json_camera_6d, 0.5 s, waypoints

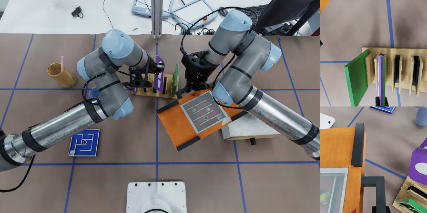R 122 -78 696, -33 54 77, -47 -80 37, 16. L -17 -156 727, 34 5 94, -94 -4 34, 7. Camera 820, 2 -35 -94
{"right": {"position": [0.122, -0.078, 0.696], "rotation": [-0.821, 0.243, -0.516, -0.468, -0.804, 0.366], "gripper": 0.016}, "left": {"position": [-0.017, -0.156, 0.727], "rotation": [-0.052, 0.998, -0.037, -0.938, -0.036, 0.345], "gripper": 0.007}}

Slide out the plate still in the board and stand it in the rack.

{"right": {"position": [0.122, -0.078, 0.696], "rotation": [-0.821, 0.243, -0.517, -0.469, -0.804, 0.366], "gripper": 0.000}, "left": {"position": [-0.023, -0.184, 0.762], "rotation": [-0.091, 0.935, -0.344, -0.996, -0.092, 0.012], "gripper": 0.000}}
